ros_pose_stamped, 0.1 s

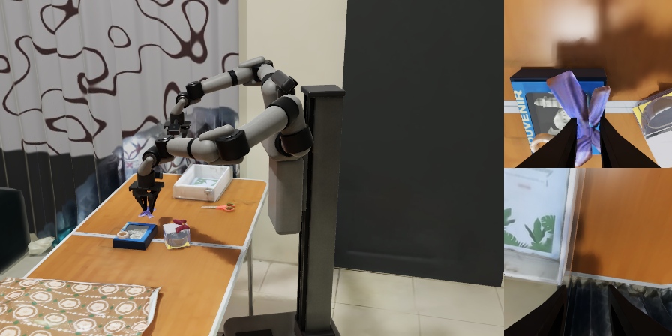R 387 -382 169, 0 1 -100, 99 -17 0, 34. L 507 66 90, -1 0 -100, -95 32 1, 18. Base. Camera 439 1741 838, -16 -93 -34, -99 17 0
right_pose: {position: {x: 0.3874, y: -0.3824, z: 0.1694}, orientation: {x: -0.763, y: -0.646, z: -0.001, w: 0.003}}
right_gripper: {position: 0.0344}
left_pose: {position: {x: 0.5073, y: 0.0659, z: 0.0899}, orientation: {x: 0.581, y: -0.814, z: -0.003, w: 0.001}}
left_gripper: {position: 0.0179}
base: {forward: 0.0000, left: 0.0000, turn_left: 0.000}

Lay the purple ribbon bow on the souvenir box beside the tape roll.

right_pose: {position: {x: 0.3873, y: -0.3824, z: 0.1693}, orientation: {x: -0.763, y: -0.647, z: -0.001, w: 0.003}}
right_gripper: {position: 0.0339}
left_pose: {position: {x: 0.5172, y: 0.0723, z: 0.0890}, orientation: {x: 0.608, y: -0.794, z: -0.003, w: -0.001}}
left_gripper: {position: 0.0127}
